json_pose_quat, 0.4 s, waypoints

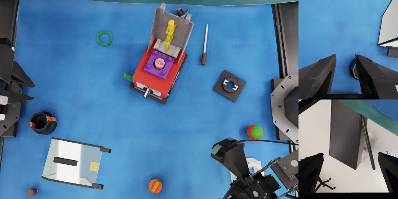R -274 -169 158, -47 34 -82, 34 -79 -52, 67. L -9 262 227, 0 -49 -87, -100 -1 1, 23. Camera -153 3 790, 22 -1 -97, 1 -100 1
{"right": {"position": [-0.274, -0.169, 0.158], "rotation": [0.230, -0.925, -0.230, 0.195], "gripper": 0.067}, "left": {"position": [-0.009, 0.262, 0.227], "rotation": [0.183, 0.689, -0.679, 0.178], "gripper": 0.023}}

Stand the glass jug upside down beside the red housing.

{"right": {"position": [-0.236, -0.238, 0.136], "rotation": [0.106, -0.899, -0.415, 0.094], "gripper": 0.068}, "left": {"rotation": [0.183, 0.689, -0.678, 0.178], "gripper": 0.024}}
